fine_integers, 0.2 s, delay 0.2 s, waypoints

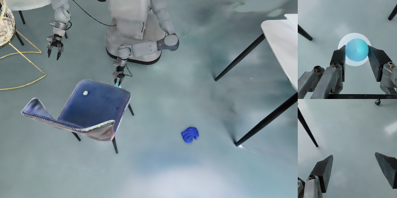R 540 -416 530, 76 -12 -64, -15 -99 0, 66. L 493 12 272, 41 -12 -90, -32 -95 -2, 30. Camera 1358 371 1610, -51 -5 -86, -19 98 6
54013,-41595,52987,27783,-2112,12949,6593,49293,1180,27226,29698,-4900,6776,3021

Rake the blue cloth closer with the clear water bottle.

54092,-41518,53023,27793,-2106,12962,6710,49283,13222,28421,30812,-357,8205,0
